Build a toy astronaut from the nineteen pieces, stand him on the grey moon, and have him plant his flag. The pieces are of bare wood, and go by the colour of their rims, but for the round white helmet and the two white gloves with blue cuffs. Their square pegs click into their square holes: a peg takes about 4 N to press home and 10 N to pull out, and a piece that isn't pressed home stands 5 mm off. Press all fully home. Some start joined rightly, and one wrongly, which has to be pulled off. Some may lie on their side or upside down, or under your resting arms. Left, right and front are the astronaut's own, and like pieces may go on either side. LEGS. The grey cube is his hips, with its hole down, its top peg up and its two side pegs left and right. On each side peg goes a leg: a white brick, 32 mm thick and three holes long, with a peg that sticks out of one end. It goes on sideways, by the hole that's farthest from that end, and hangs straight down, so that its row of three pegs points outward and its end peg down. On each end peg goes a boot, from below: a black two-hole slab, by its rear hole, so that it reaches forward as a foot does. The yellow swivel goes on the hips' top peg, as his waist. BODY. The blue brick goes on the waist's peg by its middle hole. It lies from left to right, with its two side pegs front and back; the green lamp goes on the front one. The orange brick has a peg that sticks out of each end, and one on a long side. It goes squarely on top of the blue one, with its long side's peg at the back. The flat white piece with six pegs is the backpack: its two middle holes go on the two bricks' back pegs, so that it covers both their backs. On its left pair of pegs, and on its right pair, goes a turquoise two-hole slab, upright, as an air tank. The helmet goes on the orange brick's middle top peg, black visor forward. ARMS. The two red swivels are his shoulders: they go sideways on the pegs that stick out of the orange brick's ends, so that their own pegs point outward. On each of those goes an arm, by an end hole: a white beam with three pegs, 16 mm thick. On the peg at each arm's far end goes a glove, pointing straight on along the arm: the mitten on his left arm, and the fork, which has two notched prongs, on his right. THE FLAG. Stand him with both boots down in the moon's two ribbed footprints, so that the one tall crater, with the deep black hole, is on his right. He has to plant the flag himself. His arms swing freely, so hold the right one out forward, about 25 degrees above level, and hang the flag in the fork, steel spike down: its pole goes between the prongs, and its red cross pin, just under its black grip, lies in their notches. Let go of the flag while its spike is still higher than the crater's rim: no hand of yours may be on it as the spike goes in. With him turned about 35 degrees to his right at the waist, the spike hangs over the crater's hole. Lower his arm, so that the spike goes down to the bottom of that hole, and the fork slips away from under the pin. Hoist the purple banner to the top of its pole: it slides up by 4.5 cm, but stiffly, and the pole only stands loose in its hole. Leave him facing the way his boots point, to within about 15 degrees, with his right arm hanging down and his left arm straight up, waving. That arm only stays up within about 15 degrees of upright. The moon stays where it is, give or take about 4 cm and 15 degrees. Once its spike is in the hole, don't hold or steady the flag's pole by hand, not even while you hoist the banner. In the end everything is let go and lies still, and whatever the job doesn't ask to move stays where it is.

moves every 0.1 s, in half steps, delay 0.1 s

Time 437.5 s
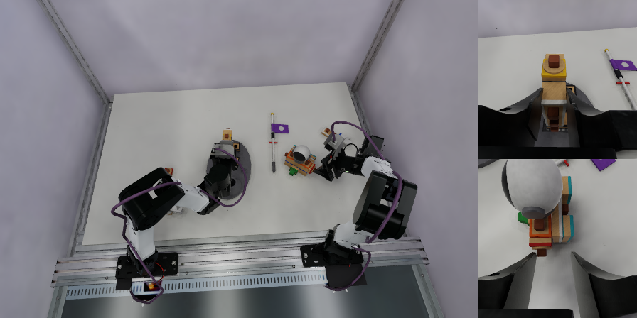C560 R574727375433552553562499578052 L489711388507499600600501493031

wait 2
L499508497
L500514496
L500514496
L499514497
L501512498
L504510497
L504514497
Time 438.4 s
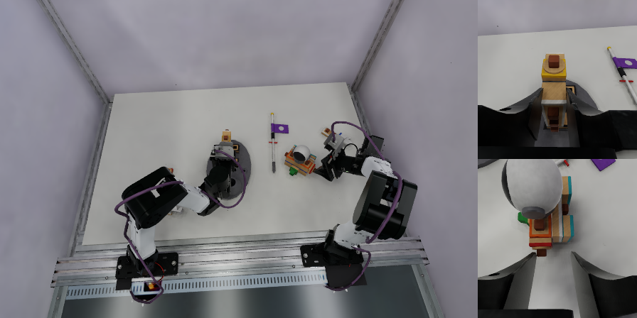C560 R574727375433552553562499578052 L488713388506499600600501494031

L504518497
L504518497
L506516497
L506516497496504503490
L506516497495504504490
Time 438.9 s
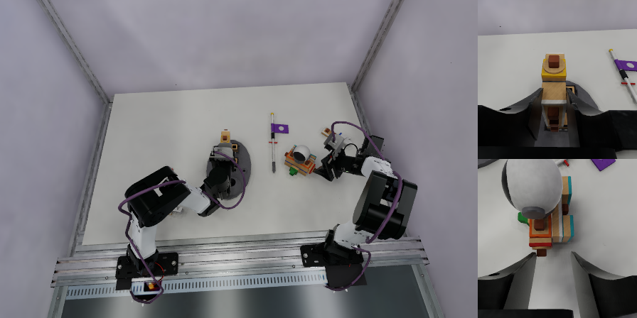C560 R574727375433552553562499578052 L487714388504497600600500496031

L506516497495506504490
L506516497495506504490
L506516497495504504490
L506516497495504504490
L506514497496504503490
L506514497496504503490
L506514497496504503490
L506514497496504503490
L506514497496504503490
L506514497496504503490
L506512497496504503490
L506512497496504503490
L505512498496504503490
L505512498496504503490
L506512497496504503490
L505512498496504503490
L505512498496504503490
L505510498496504503490
L505510498496504503490
L505512498496504503490
L505510498496504503490
L505492503495504504490
L503472506495504506490
L511464506495504504490
L515456506
L511464506
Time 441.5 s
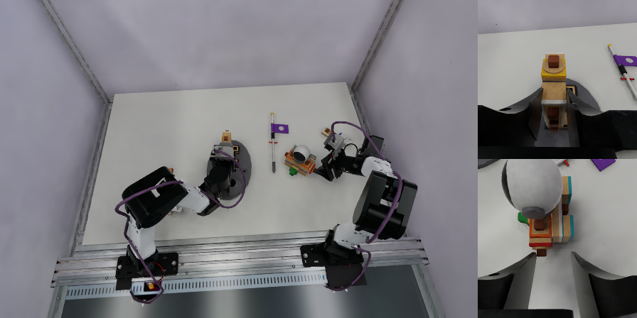C560 R574727375433552553562499578052 L488714388507501600600502493031

L507470504
L505476503
L505476503
L505482503505498496490
L505488503505498496490
L505488503
L505488503
L505488503
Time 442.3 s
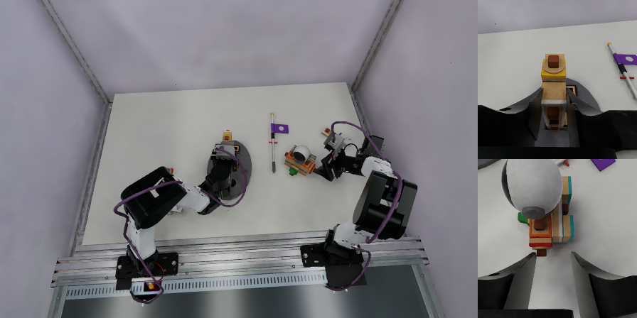C560 R574727375433552553562499578052 L489714388507502600600503493031

L505486503
L504486502
L504486502
L504486502
L504486502
L504486502
L504488502
L504488502
L504488502
L503488504
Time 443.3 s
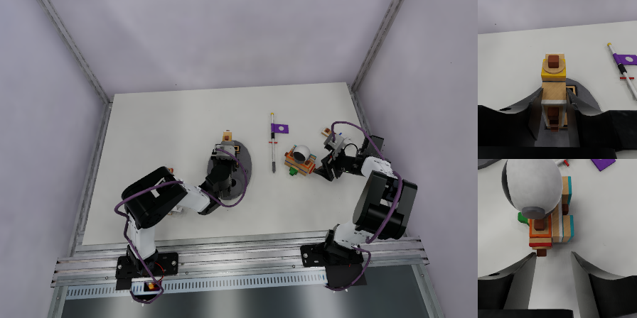C560 R574727375433552553562499578052 L489714388507501600600503493031

L503488504
L503488504
L501488503
L501488503
L504492505501500498490
L507496508500500500490
L508496506
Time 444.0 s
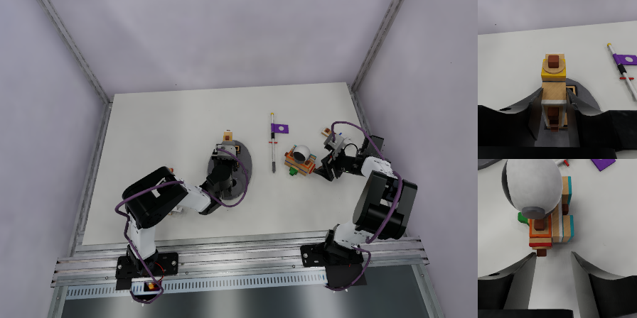C560 R574727375433552553562499578052 L489714388507501600600503493031

L504496505
L500496504
L498496504
L498496504
L498496504
L498496504
L498496504
L496496503
L497496501
L497496501
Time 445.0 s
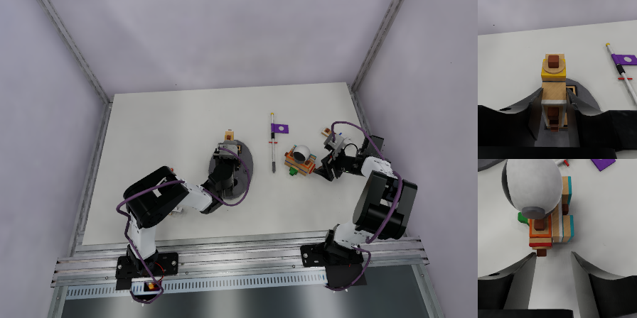C560 R574727375433552553562499578052 L490714389507501600600503493031

L497496501
L497498501
L502502501
L506504501
L510506503500500500490
L508512502
L506518501
L504516497
L502516496
L502516496
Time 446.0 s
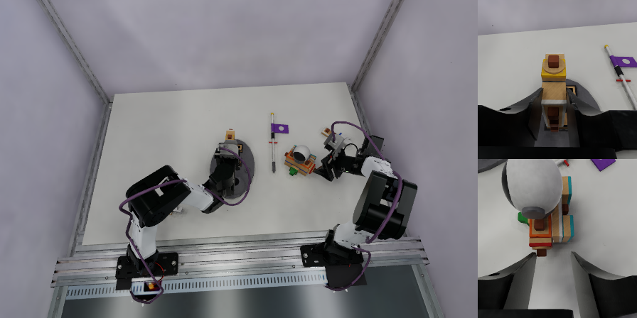C560 R574727375433552553562499578052 L491714390507500600600502493031

L502516496
L502516496
L502516496
L502516496
L500516496
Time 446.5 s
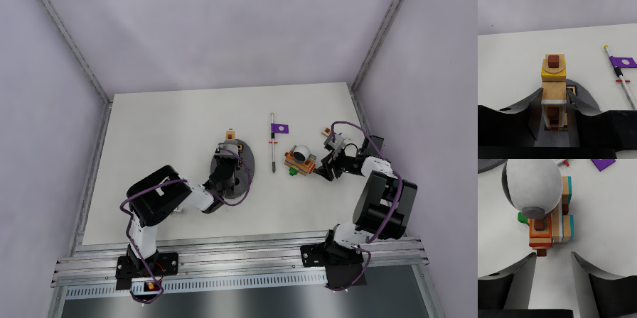C560 R574727375433552553562499578052 L491714390507500600600501493031

L500514496497500505490
L500514496497500505490
L500514496497500505490
L500514496497500505490
L500514496496502507490
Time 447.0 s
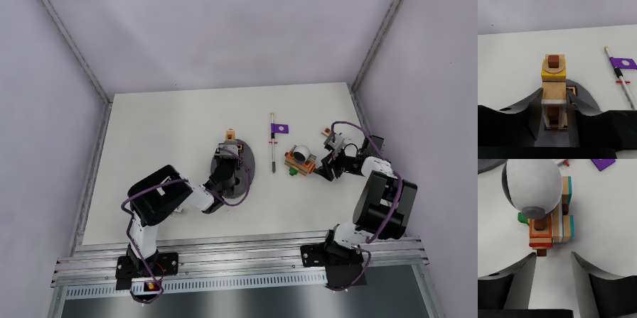C560 R574727375433552553562499578052 L491715390507499600600501493031

L500512496496502507490
L500514496496502507490
L500514496496502507490
L500512496496502507490
L500512496496502507490
L500512496496502507490
L500512496500502504490
L500512496505504503490
L500512496505504503490
L497512496
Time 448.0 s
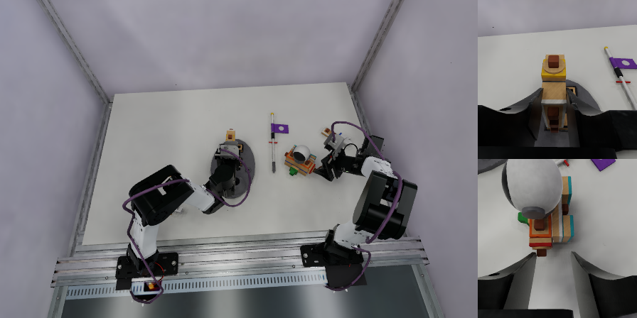C560 R574727375433552553562499578052 L492715390507498600600502493031

L497512496
L497512496
L497512496
L496512498
L497514496
L497512496
L497514496
L497514496
L496514498
L496514498
L496514498
L496514498
L496514498
L497512494501502498490
L497512492504502497490
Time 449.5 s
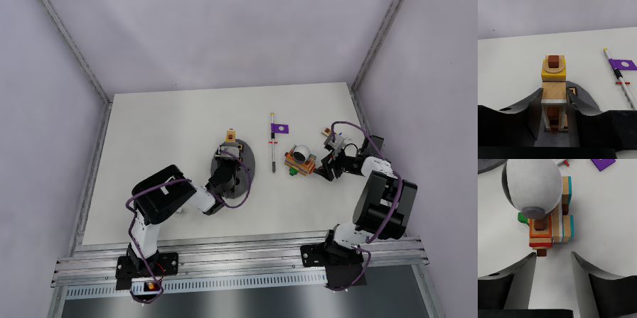C560 R574727375433552553562499579052 L492714390507496600600502493031

L497512492
L497512494
L497512494
L497512494
L498512495
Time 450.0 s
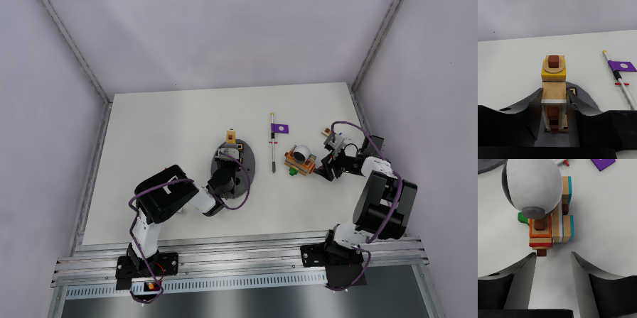C560 R574727375433552553562499579052 L492714389507493600600502493031

L498512495
L498512495
L498512495
L497512496
L498512495
L498512495
L498512495
L498512495
L497512496
L498512495
L498490499
L499468502500500500490
L499458502
L497446501
L496448500
L493452501505496496490
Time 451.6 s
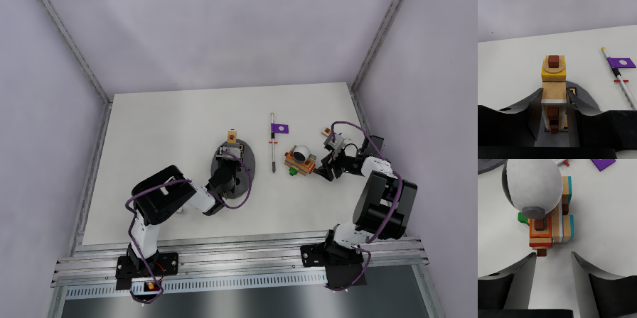C560 R574727375433552553562499579052 L493714389510496599599505491031

L489452503506494492490
L488452505507494490490
L488452505507494490490
L488452505507494490490
L488454505507494490490
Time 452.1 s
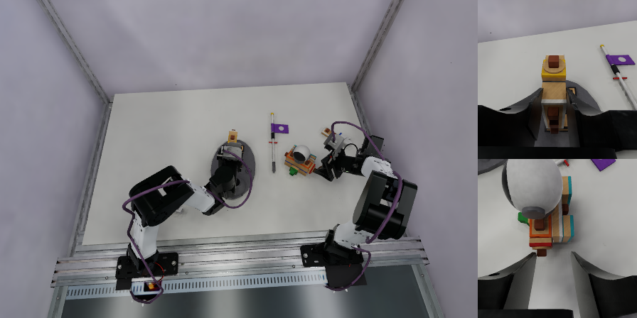C560 R574727375433552553562499579052 L493714388511498599599507489031

L488456505508492488490
L487458507509492487490
L489460508512492486490
L492462507511494488490
L492468507509494487490
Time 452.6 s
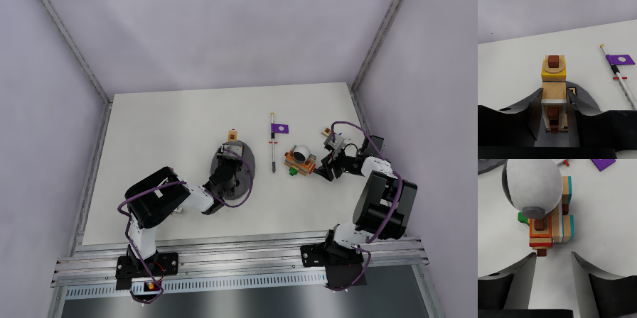C560 R574727375433552553562499579052 L493712388510498599599508490031

L495472506508496488490
L496478507507498490490
L499484506505498494490
L501492503
hold
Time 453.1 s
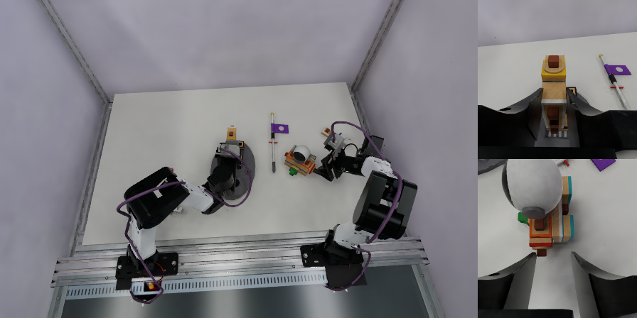C560 R574727375433552553562499579052 L493708389508494599600502492031

L502506501
L500508500
L500508500
L502508501
L502508501
L500508500
L500508500
L500508500
L497514496496504503490
L493518492496506503490
L490522488496510503490
L489526486495510502490
L490528488497510501490
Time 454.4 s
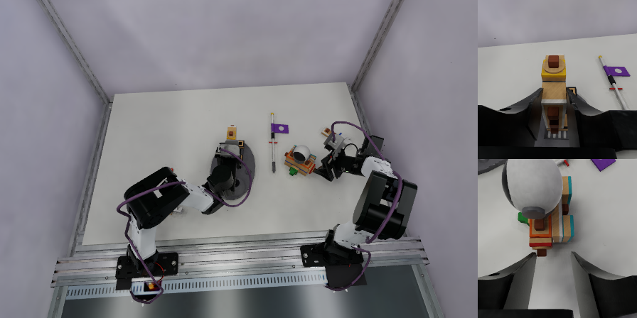C560 R574727375433552553562499579052 L493709388509494599600503491031

L493520492499506497490
L496520495499506497490
L496520495
L494522495
L494524495
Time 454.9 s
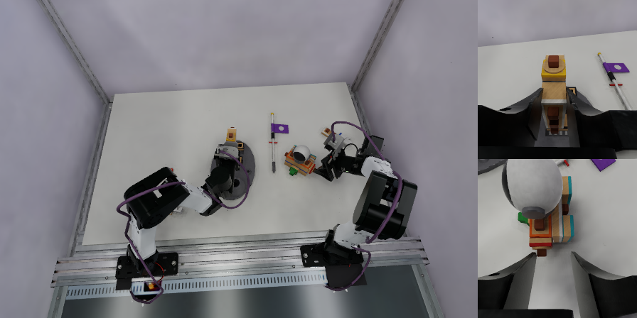C560 R574727375433552553562499579052 L492709388511494599599503489031

L494526495
L494526495
L493524496
L493522496
L496516498
L501510498
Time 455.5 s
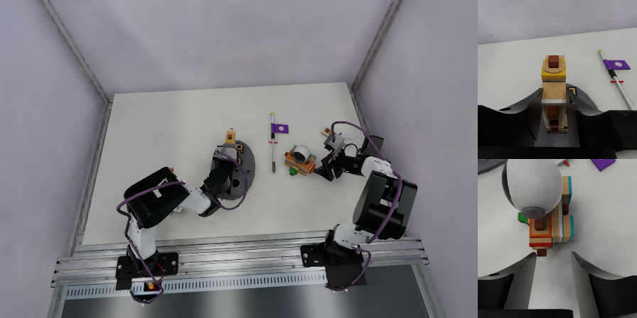C560 R574727375433552553562499579052 L491711387512495599599503488031

L503504499
hold
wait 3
L500506500
L503512499
L504518500499500502490
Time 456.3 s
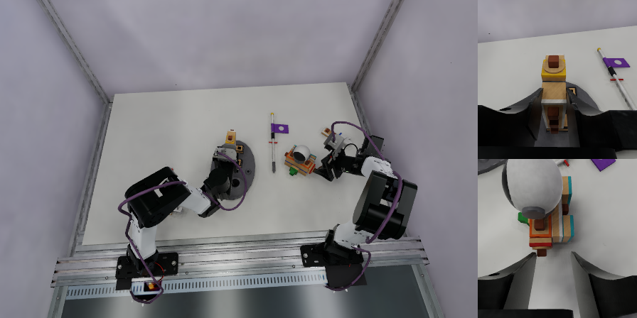C560 R574727375433552553562499579052 L491713387513495599599503487031

L503516499
L503516499
L503520499
L503520499
L503516499
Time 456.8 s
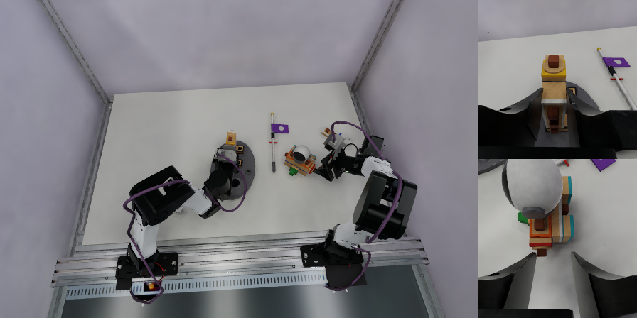C560 R574727375433552553562499579052 L492714387513494599599501487031

L501516498495502506490
L502516496495502506490
L502516496495502506490
L502516496495502506490
L502516496495502506490
L502516496495502506490
L501514498495502506490
L501514498495502506490
L501514498495502506490
L502514496495502506490
L502512496497502505490
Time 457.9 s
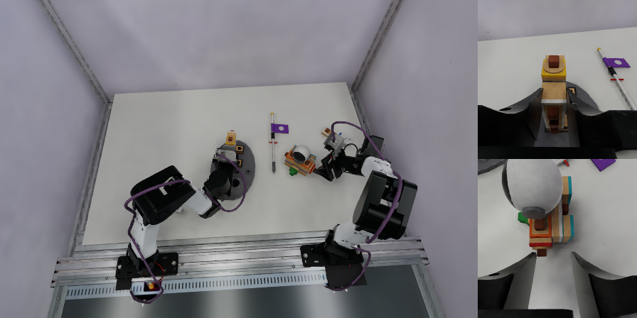C560 R574727375433552553562499579052 L492714387513494599599501487031

L502512496497502505490
L501512498497500505490
L501512498497500505490
L500512500497500505490
L500510500
L500508500
L500508500
L500508500
L500508500
L500508500
L500508500
L500508500
L500508500
L500508500
L498510499500498500490
L496512498499496497490
L496512498
L496512498
L496512498
L496512498
L496512498
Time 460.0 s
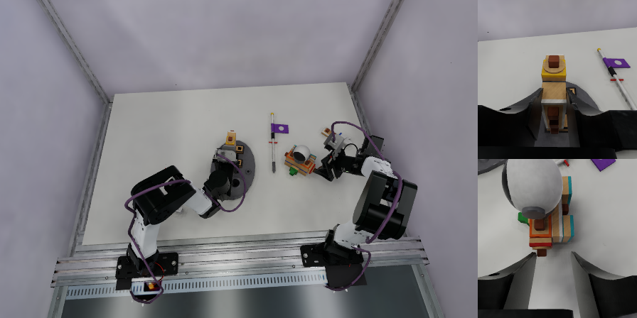C560 R574727375433552553562499579052 L492714387513494599599501487031

L496512498
L496512498
L496512498
L496512498
L496512498
L496512498
L496512498
L496512498
L496512498
L496512498
L497512496501494498490
L498512495
L498510495
L497510496
L497512496
L497512496
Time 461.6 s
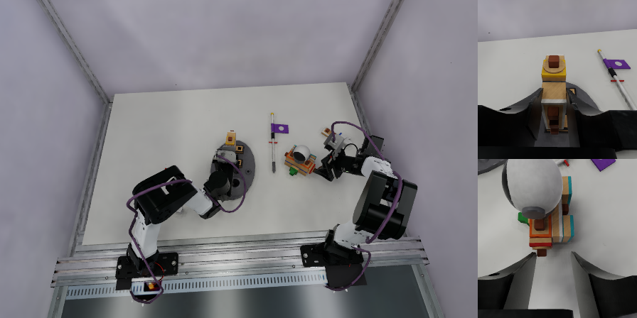C560 R574727375433552553562499579052 L491714387512492599599501488031

L497512496
L497512496
L497510496
L497512496
L497512496
L497510496
L497512496
L497512496
L497510496
L498512495
L497512496
L498490499498498499490
L500468500500500500490
L500458500
L498448499
L496450500505498496490
L495452502506496492490
L494454503507494490490
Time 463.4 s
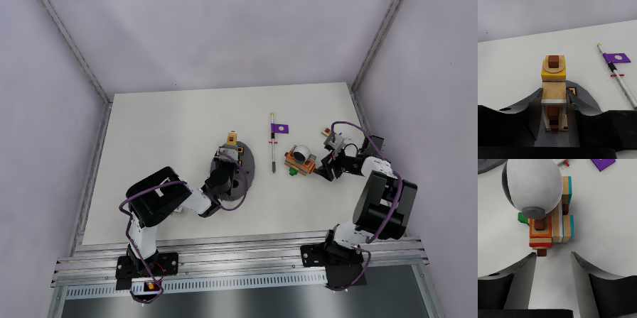C560 R574727375433552553562499579052 L492714387515497599599505485031

L494452503510494489490
L494452503510494489490
L494452503511494488490
L492454503510494489490
L494458503510494489490
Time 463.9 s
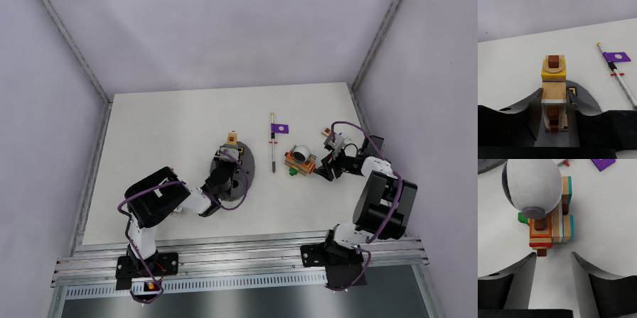C560 R574727375433552553562499579052 L492714387515498599599506485031

L496458503510496489490
L496460503511496488490
L496460503510496485490
L501462503510498485490
L504466502508500484490
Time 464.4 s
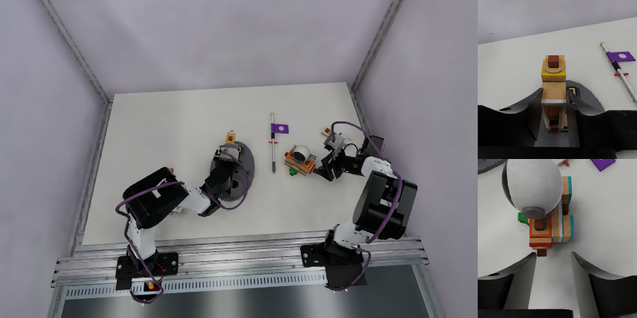C560 R574727375433552553562499579052 L491713387513498599599508487031

L505470503507500486490
L506478501506502488490
L506484501506502489490
L506488501504502493490
L506494501
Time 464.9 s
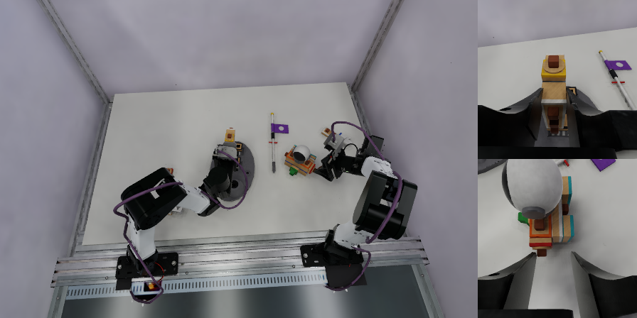C560 R574727375433552553562499579052 L491710387512495599599505488031

L506500501
L504500502
L504502502
hold
hold
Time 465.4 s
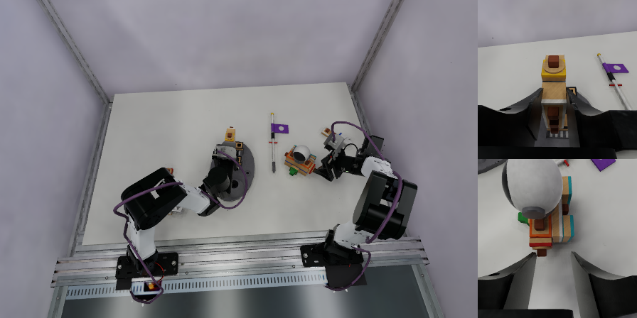C560 R574727375433552553562499579052 L491709387512493599599502488031

L502504501
L500506500
L500506500
L500506500
L500506500
L500510496
L497516492495502502490
L497520489495504502490
L496526491495504502490
L496532491495504504490
L496534491495504504490
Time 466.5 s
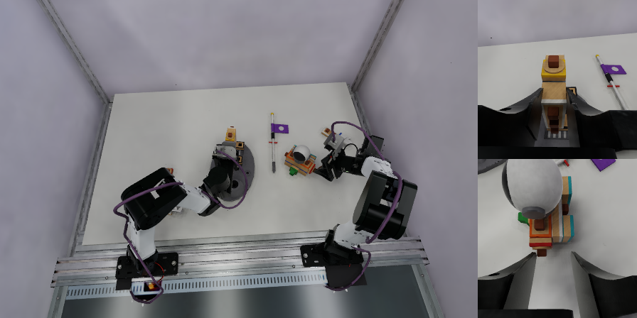C560 R574727375433552553562499579052 L492708387512493599599500488031

L496534491495502504490
L495534493495502504490
L495534493495502506490
L495534493495502506490
L495534493495502506490
L493534492495502506490
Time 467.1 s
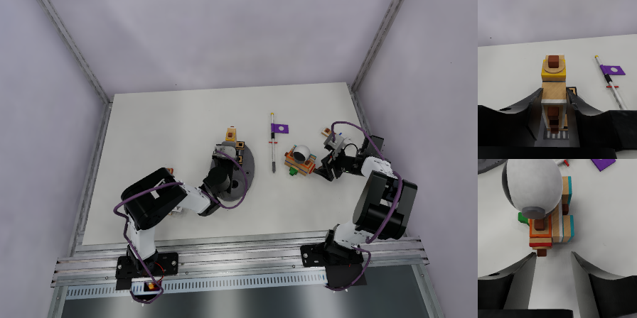C560 R574727375433552553562499579052 L492708387512493599599500488031

L495532493495502506490
L497522494497502505490
L501508498
hold
hold
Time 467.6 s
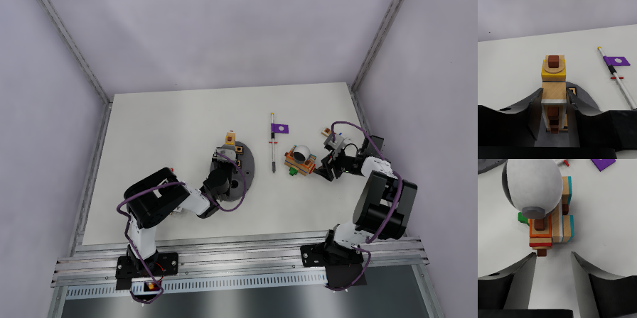C560 R574727375433552553562499579052 L491713386513496599599502487031

hold
hold
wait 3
L501506498
L501512498
L504518497
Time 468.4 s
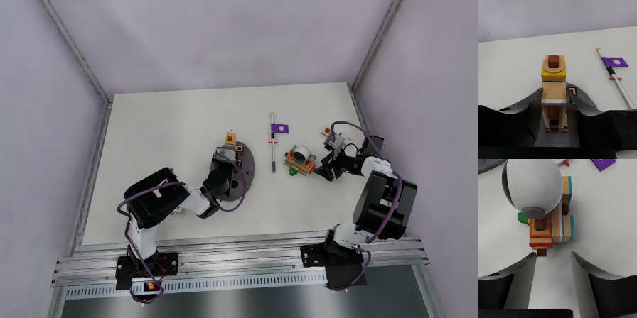C560 R574727375433552553562499579052 L491712386514495599599502486031

L502516496
L501514498
L501516498
L501516498
L501514498
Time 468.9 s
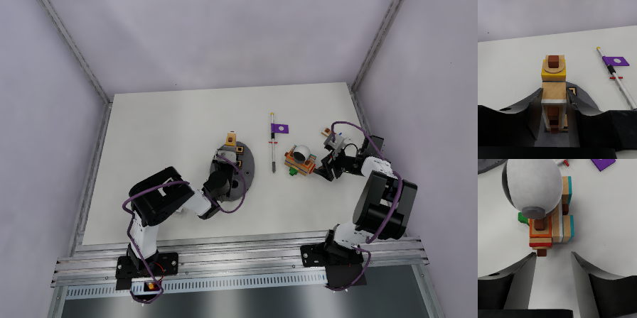C560 R574727375433552553562499579052 L491714386513494599599502487031

L502512496
L502514496
L502514496
L502514496
L502512496
L502512496
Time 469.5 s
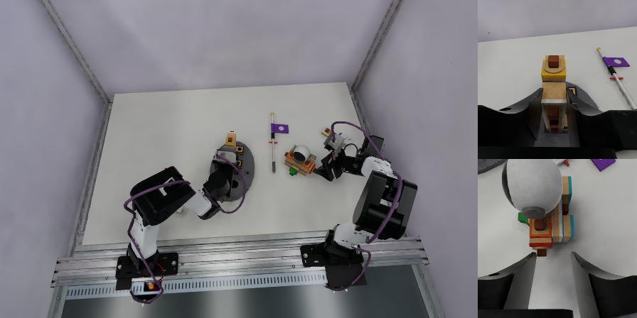C560 R574727375433552553562499579052 L491714386513493599599502487031

L501512498
L501512498
L501512498
L501512498
L501512498
L500494500495500502490
L501478503495498502490
L502472501
L503466499
L504472500
